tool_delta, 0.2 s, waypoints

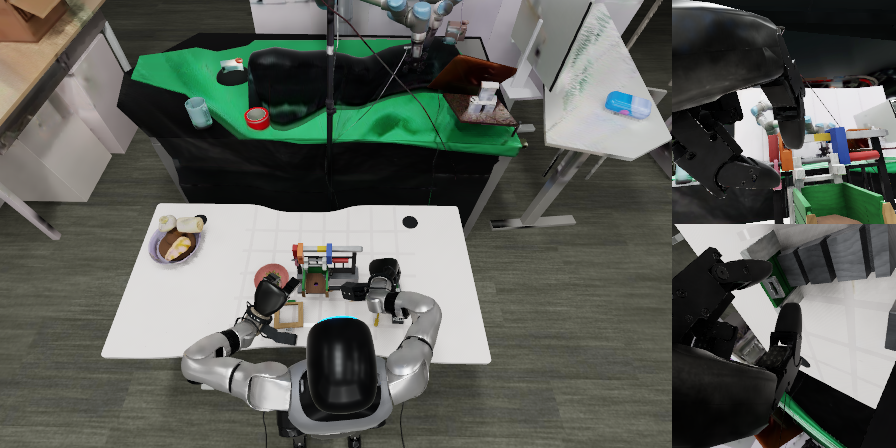R 149 1066 508, 30 95 0, -13 4 99, 30, tips -9 68 128, 0 108 126, -44 50 62. L -127 947 439, 41 61 68, -64 72 -26, 25, tips -15 -70 126, -14 -105 125, -52 -47 58. Camera 1138, -1 82 57, 100 1 0

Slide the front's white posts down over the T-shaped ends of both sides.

R489507497496492500507t500500500i500499500 L500500500500500500506t500500500i500500500
